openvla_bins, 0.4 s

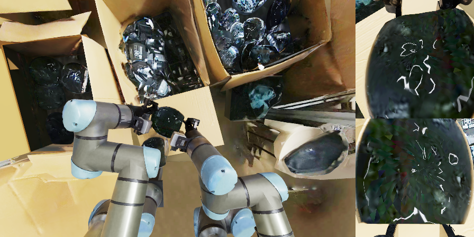R 23 36 603, -24 -33 91, 36 -90 -23, 45. L -87 -6 598, 48 1 88, -35 92 19, 61. Camera 1089, 1 13 -99

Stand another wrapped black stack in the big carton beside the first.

111 118 126 128 131 109 132 109 126 127 127 131 110 176
